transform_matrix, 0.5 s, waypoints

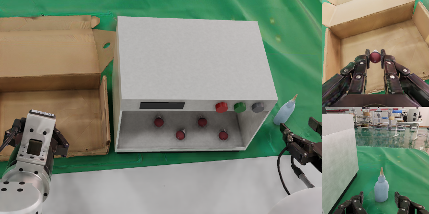R 467 -272 70, 87 19 -45, 21 -98 -1, 68. L 471 277 74, 80 -2 -60, -15 -97 -17, 19. Camera -3 193 886, 53 -17 -83, -8 -99 14
right matrix: 0.442 0.212 0.872 0.467 0.085 -0.977 0.195 -0.272 0.893 -0.012 -0.450 0.070; gripper: 0.068
left matrix: 0.577 -0.148 0.803 0.471 -0.228 -0.973 -0.015 0.277 0.784 -0.175 -0.596 0.074; gripper: 0.019

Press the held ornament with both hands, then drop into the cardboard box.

right matrix: 0.444 0.182 0.877 0.477 0.080 -0.983 0.164 -0.275 0.892 -0.003 -0.451 0.065
left matrix: 0.579 -0.139 0.803 0.477 -0.216 -0.976 -0.013 0.274 0.786 -0.166 -0.596 0.061; gripper: 0.006
